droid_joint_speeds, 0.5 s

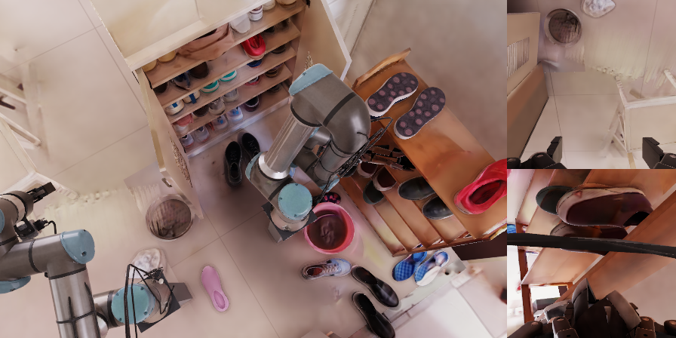R joints 10 -66 160 -231 -131 54, 22 -670 668, -55 -66 -51, 59 -74 33, 56. L joints 71 -125 111 -103 -82 -15, 379 356 986, 47 -1 -88, 2 100 0, 87. Camera -148 -45 1979, 25 -16 -95, -53 -85 0

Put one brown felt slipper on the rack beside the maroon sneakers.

[-0.29, 0.26, -0.14, -0.37, 0.34, -0.56, 0.81, 0.00, 0.00, 0.00, 0.00, 0.00, 0.00, 0.01]
